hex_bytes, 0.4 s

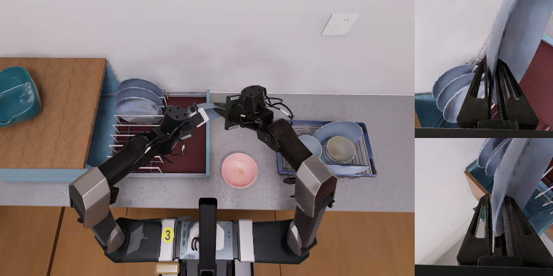R 37 685 393, -63 53 57, -2 72 -70, 11. L -65 693 372, 27 56 79, 50 62 -61, 4. Camera 1025, 0 92 38, 100 -1 0

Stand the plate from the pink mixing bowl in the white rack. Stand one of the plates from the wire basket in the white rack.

7EB7E87E48147EF806AA87CE82D8257F17E1825FFF
